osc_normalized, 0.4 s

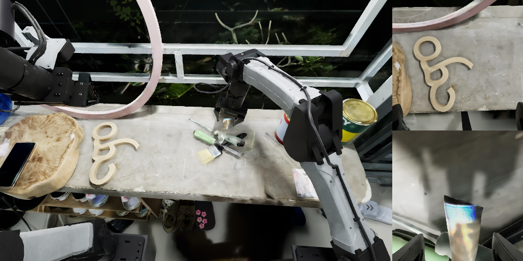R 421 -27 55, -7 16 -98, -26 -96 -14, 57. L 271 339 317, 46 -2 -89, -2 -100 1, 98. Camera -17 33 629, 56 7 -83, 6 -100 -4

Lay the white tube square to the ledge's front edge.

[-0.001, 0.003, -0.009, 0.000, 0.000, 0.000, -0.16, 0.000, 0.000, 0.000, 0.000, 0.000, 0.000, -1.00]
